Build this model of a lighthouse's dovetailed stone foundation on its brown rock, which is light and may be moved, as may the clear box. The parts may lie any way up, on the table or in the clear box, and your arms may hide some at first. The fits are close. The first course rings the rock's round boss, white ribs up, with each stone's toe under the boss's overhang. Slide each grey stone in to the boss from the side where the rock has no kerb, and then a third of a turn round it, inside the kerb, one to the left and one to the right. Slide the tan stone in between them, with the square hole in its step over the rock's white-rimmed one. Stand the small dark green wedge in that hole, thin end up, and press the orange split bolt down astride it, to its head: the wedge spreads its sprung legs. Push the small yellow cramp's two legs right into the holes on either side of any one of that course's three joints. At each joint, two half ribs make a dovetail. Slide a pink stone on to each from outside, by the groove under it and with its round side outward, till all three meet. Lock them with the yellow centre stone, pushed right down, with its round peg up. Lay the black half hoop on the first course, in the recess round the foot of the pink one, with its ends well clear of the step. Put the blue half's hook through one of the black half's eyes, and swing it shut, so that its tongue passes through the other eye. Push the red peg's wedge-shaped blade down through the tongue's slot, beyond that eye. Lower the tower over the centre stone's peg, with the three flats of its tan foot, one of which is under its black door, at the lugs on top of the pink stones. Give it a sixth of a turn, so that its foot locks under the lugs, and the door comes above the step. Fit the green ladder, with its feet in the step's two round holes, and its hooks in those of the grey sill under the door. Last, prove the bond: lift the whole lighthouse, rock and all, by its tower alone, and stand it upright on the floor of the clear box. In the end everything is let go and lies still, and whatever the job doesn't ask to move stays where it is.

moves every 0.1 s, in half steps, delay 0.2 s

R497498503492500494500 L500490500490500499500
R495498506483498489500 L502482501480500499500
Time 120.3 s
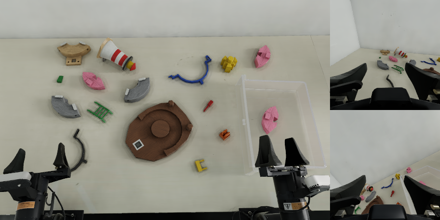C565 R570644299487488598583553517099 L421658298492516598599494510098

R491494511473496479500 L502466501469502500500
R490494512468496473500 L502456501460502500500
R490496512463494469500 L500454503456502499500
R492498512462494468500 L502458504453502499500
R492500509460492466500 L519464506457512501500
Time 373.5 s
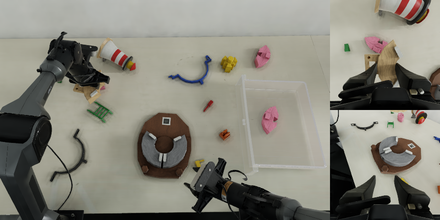C565 R520693285438572532549503587048 L441688362503599513597500474045

L592474481503548497490
L590476477503548497490
L590476474503548497490
L591478473504548495490
L588478470504548495490
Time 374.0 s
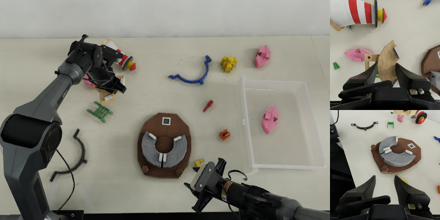C565 R520693285438572532549503587048 L458687357508599511582500442045

L588480467504548495490
L587482466504546495490
L586484463504546495490
L585488459504548495490
L585490456504548495490
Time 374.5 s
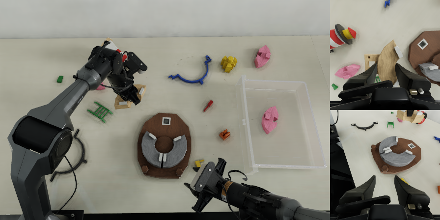C565 R520693285438572532549503587048 L474687350511599508557500418045

L581494454504548495490
L581496454502548494490
L578500451502548494490
L577506450501546496490
L555504463501530496490
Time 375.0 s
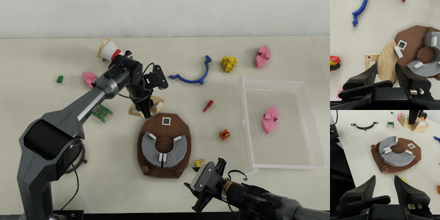C565 R520693285438572532549503587048 L489688340514599504525500403045

L547510466500526497490
L540514468498524496490
L539516470498524496490
L533514473498518496490
L529514478498514496490
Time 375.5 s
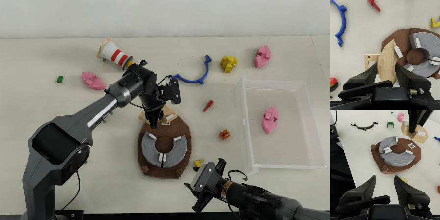C565 R520693285438572532549503587048 L497691333515599500503500400045

L523514483497508497490
L517514486497506497490
L516514487497506497490
L516512487498506499490
L516512487
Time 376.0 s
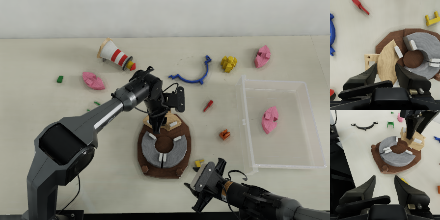C565 R520693285438572532549503587048 L499695330515599498496499400045

L517512486497504497490
L513506490
L511502493
L511498493
L510496495
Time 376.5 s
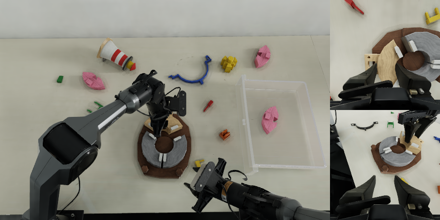C565 R520693285438572532549503587048 L500698329514599497493498400045

L510494495
L510494495
L510496495
L507496498
L504496498
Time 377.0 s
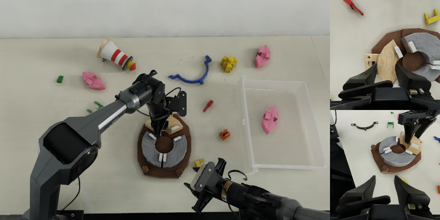C565 R520693285438572532549503587048 L501697328515599496493497400045

L502496501
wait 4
R486504507 L503506500
R473510514 L505514497
R465512520 L505516491
R459508523 L502518486
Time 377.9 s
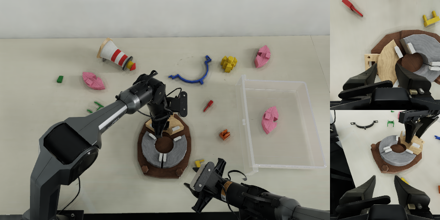C565 R519695285439573531548503587048 L502697329516599497493498400045

R463510521503500505500 L499514486
R467510520 L498508490
R473510516 L498504496
R474508515 L498504496
R481502513 L497502497
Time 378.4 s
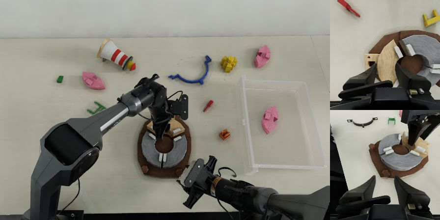C565 R514699288439573531548504588048 L502699327516599497492498400045

R487496510 L497502497
R489492507502500504463
R490492505502500504463
R490492505502500504479
R490492505502500504489
